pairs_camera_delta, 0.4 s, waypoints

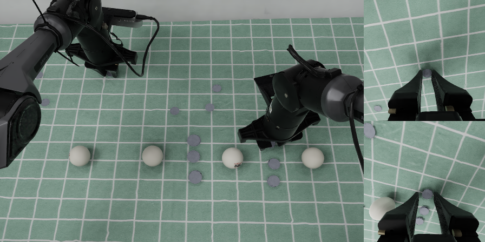R 173 39 732, 3 42 91, 97 -23 8, 32. L -159 -112 832, 6 36 93, 98 14 -11, 18. Camera 689, -4 -47 -88

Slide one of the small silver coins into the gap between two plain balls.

R: position x=-2 y=-10 z=-11 rotation rx=+0.0 ry=+0.0 rz=-0.1 grip=-1 | L: position x=+2 y=+7 z=-5 rotation rx=+0.0 ry=+0.0 rz=+0.1 grip=-5
